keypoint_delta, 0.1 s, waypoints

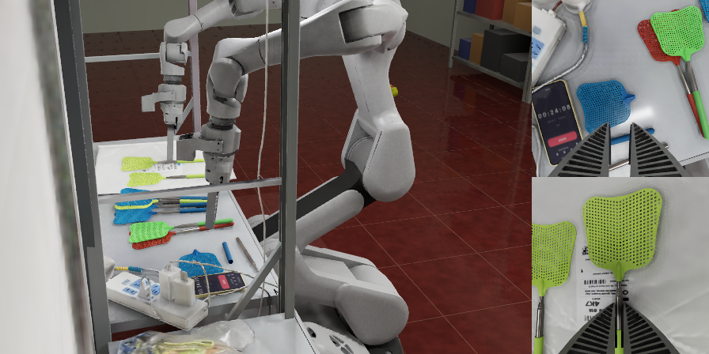R -310 795 1988, -5 97 -24, -13 23 96, 7. L -130 715 1394, -13 99 1, 5 0 100, 25. Base. Camera 822, 0 40 92, 100 0 0

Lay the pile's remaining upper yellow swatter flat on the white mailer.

R500500500503495481497504519 L500500500500500504500500495 B500500500
